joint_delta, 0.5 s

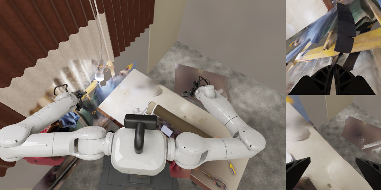R joints -33 -8 19 -110 97 44 -19, 458 -318 213, 52 14 -84, 25 -97 -1, 89. L joints 57 21 -27 -123 50 -5 -26, 375 452 231, 62 12 -78, -43 88 -21, 7. Camera -153 -18 1274, 47 3 -88, 8 -100 1

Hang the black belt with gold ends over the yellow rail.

L503432469536446504383493
